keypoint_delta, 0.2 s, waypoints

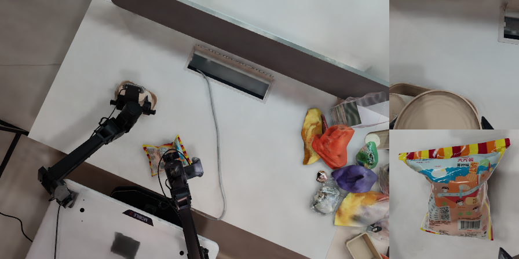R -77 1348 -26, -15 91 38, 25 41 -88, 87. L -211 1318 243, 18 69 70, 97 -1 -25, 56. Camera 1520, 0 100 9, 100 0 0

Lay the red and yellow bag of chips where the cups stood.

R498500498505510495514502484 L498501500488501503509500497
